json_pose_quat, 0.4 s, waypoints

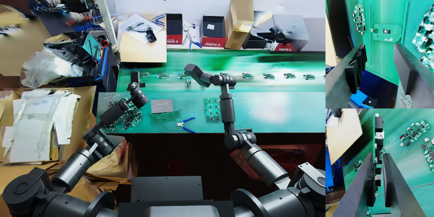R 777 -134 167, 62 41 -67, -27 -68 -68, 7. L 720 186 125, 56 0 -83, -83 0 -56, 30. Camera 16 39 1266, 42 -1 -91, -2 -100 0
{"right": {"position": [0.777, -0.134, 0.167], "rotation": [0.310, -0.878, 0.250, -0.266], "gripper": 0.007}, "left": {"position": [0.720, 0.186, 0.125], "rotation": [0.209, -0.675, 0.677, -0.206], "gripper": 0.030}}

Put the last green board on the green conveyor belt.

{"right": {"position": [0.788, -0.083, 0.070], "rotation": [0.235, -0.908, 0.096, -0.333], "gripper": 0.000}, "left": {"position": [0.720, 0.185, 0.126], "rotation": [0.215, -0.674, 0.675, -0.210]}}
